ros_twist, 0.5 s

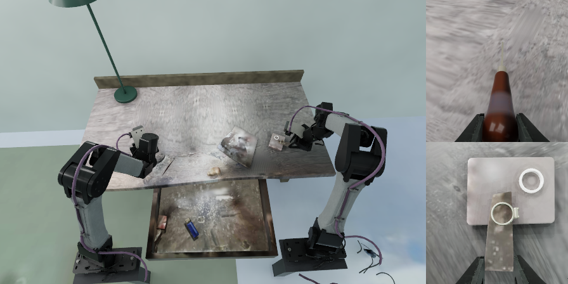R 417 -371 46, 24 40 -88, 90 -44 4, 20. L 460 282 52, 83 35 -43, 40 -91 3, 21. Camera -135 1 884, 57 -3 -82, -5 -100 0

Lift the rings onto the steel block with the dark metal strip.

right_twist: {linear: {x: 0.001, y: 0.000, z: 0.001}, angular: {x: 0.00, y: 0.00, z: 0.00}}
right_gripper: {position: 0.000}
left_twist: {linear: {x: 0.000, y: 0.000, z: 0.001}, angular: {x: 0.00, y: 0.00, z: 0.00}}
left_gripper: {position: 0.000}
